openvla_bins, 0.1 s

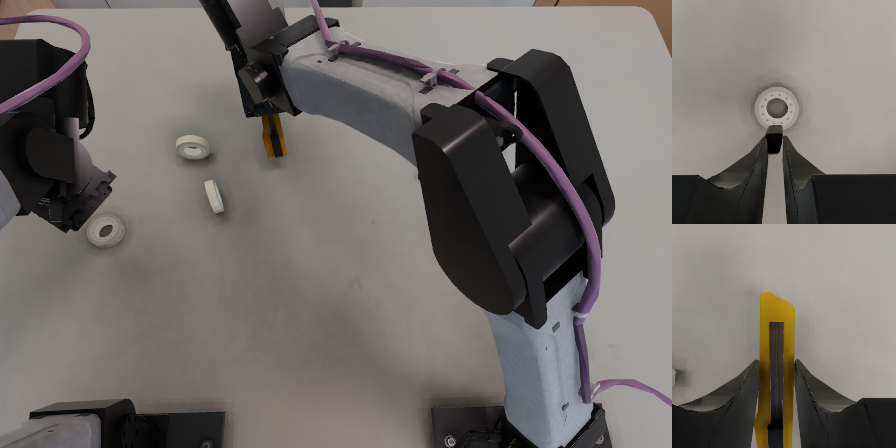R -102 -184 627, -22 -31 92, 96 -21 16, 25. L -320 -22 526, -56 3 82, 49 -79 36, 10. Camera 580, 1 -39 -92

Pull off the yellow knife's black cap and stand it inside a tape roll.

128 128 129 128 128 128 0 128 129 129 128 128 128 0
